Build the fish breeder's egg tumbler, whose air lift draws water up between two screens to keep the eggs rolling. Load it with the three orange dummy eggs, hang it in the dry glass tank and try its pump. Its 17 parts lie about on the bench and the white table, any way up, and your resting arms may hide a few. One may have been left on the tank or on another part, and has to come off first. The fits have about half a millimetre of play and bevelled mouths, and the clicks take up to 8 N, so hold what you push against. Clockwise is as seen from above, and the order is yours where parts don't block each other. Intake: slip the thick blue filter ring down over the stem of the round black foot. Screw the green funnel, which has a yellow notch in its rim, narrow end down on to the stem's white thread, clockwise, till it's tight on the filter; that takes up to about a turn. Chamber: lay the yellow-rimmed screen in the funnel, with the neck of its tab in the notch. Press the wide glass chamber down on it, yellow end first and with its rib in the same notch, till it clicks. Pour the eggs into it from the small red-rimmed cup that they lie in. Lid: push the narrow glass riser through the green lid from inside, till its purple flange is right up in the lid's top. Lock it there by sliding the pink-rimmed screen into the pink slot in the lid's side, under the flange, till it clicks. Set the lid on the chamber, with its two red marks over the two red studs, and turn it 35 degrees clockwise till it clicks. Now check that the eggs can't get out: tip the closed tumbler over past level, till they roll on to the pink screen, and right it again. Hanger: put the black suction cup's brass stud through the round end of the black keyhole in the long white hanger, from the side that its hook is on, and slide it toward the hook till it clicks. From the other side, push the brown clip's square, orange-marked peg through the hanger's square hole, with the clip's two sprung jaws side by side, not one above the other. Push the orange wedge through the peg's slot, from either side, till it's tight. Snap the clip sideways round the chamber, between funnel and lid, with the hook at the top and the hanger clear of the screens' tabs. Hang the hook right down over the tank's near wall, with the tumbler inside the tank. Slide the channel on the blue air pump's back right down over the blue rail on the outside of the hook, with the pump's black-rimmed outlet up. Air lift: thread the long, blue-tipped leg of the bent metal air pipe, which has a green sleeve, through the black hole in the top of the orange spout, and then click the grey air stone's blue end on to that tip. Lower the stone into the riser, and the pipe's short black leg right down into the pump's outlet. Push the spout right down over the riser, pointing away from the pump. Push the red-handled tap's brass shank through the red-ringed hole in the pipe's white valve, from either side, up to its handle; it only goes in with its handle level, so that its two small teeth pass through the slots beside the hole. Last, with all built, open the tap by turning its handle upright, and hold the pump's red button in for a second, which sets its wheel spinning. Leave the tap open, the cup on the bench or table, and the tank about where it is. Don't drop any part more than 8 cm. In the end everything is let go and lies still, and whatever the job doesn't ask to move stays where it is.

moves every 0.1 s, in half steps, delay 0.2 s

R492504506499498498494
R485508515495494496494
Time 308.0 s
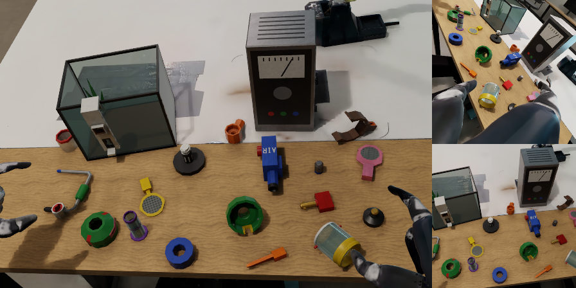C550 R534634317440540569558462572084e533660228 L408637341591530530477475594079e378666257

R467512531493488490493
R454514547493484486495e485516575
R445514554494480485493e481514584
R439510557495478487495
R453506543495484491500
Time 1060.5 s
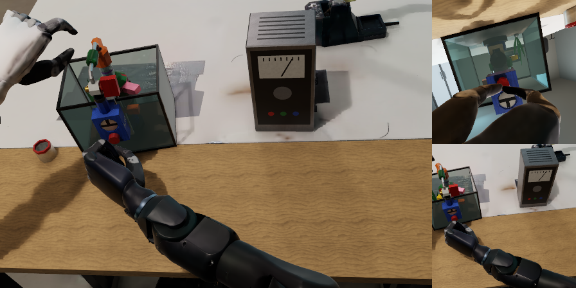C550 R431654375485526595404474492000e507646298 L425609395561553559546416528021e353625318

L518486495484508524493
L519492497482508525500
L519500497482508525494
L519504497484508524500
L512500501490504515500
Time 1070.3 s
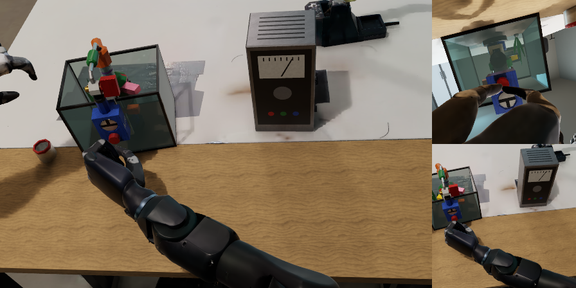C550 R431654375485526595404474492000e507646298 L401619384533590529579457544033e334591310

L511470503508502494500
L506478503504500495500
L504486503
L503490501
L503494501
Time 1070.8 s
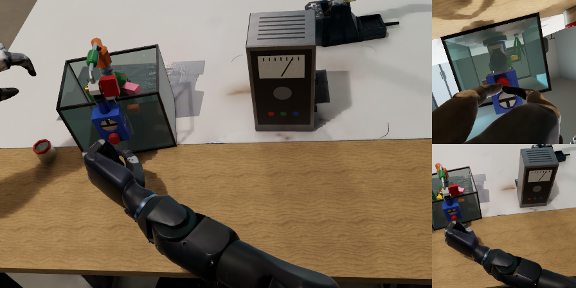C550 R431654375485526595404474492000e507646298 L401617384535589531578454543033e334591310

hold
hold
hold
hold
R501500502
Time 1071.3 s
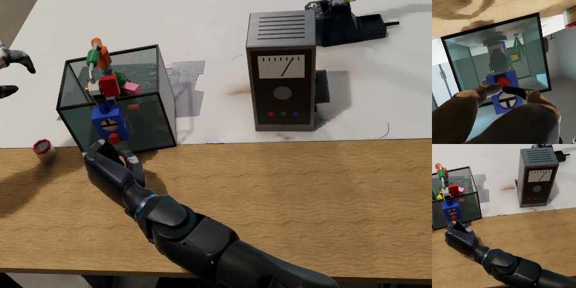C550 R431654375485526595404474492000e507646298 L401616384535588531578454543033e334591310

R500498504
R500498509
R498496513498500501500
R497494515
R497492515498500501500e487500500
R497492515e486500499
R497496515
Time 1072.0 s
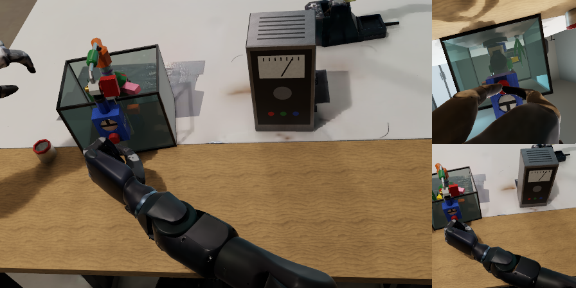C550 R431654378484527595404474492000e506645299 L401616384535588531578454543033e334591310

R498500513
R499500514
R499498512
R501496511
R502494508
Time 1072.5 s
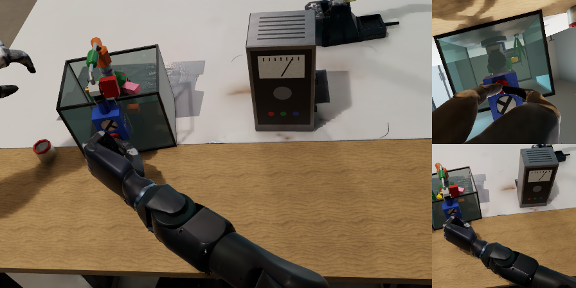C550 R431655380484528595404474491000e503644299 L401616384535588531578454543033e334591310

R501494506
R503494505
R503492505
R503492505
R500494504
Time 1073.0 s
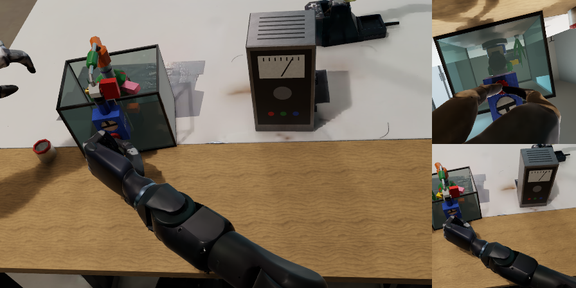C550 R430655380484528595404474492000e503644300 L401616384535588531578454543034e334591310

R502494504
R499492503
R501492502
R502494504
R502496504
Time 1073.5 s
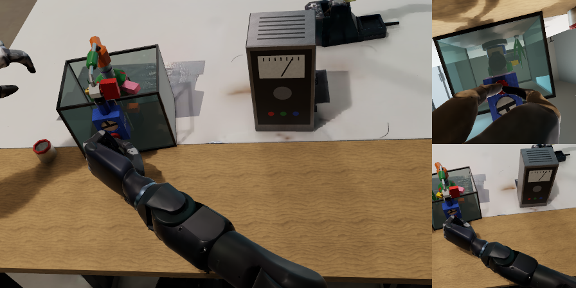C550 R430655380484528595404474491000e503644300 L401616384535588531578454543034e334591310

R502496504
R502496504
R501494502
R501494502
R502496504
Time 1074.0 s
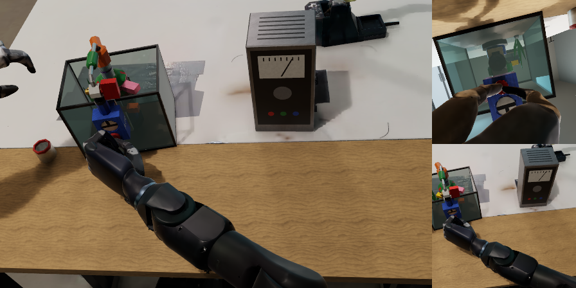C550 R430655380484528595404474491000e503644300 L401616384535588531578454543034e334591310

R502496504
R501494502
R501494502
R502496504
R502496504
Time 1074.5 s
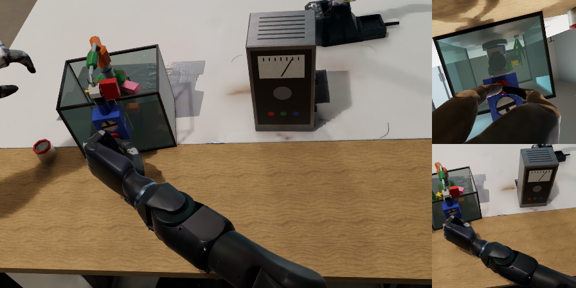C550 R430655380484528595404474491000e503644300 L401616384535588531578454543034e334591310

R502496504
R501494502
R501494502
R502494504
R502496504
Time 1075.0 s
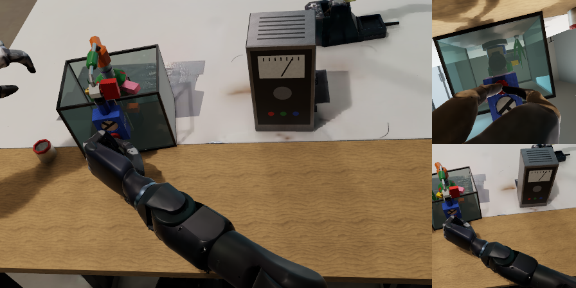C550 R430655380484528595404474491000e503644300 L401616384535588531578454543034e334591310

R502496504
R501496502
R501494502
R501494502
R502496504
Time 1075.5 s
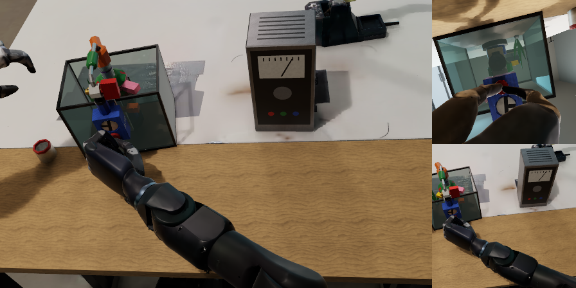C550 R430655380484528595404474491000e503644300 L401616384535588531578454543034e334591310

R502496504
R501494502
R501494502
R501494502
R502496504
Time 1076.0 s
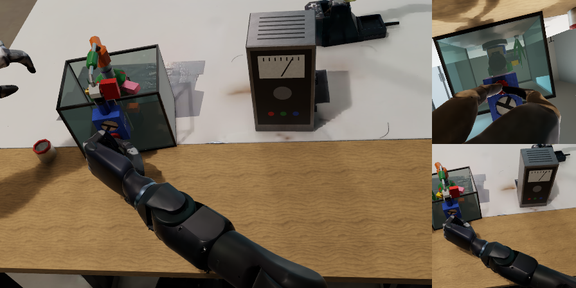C550 R430655380484528595404474491000e503644300 L401616384535588531578454543034e334591310

R502496504
R501494502
R501494502
R502496504
R502496504
R501494502
R501494502
R502496504
R502496504
R501494502
R501494502
R502496504
R502496504
R502496504
R501494502
R501492502
R501494502
R502496504
R502496504
R502496504
R501494502
R501494502
R501494502
R502496504
R502496504
R502496504
R501494502
R501494502
R501494502
R502496504
R502496504
R501494502
R501494502
R502496504
R502496504
R501494502
R501492502
R502494495
R501498486
R501500459502502495500
R499506437502502487500
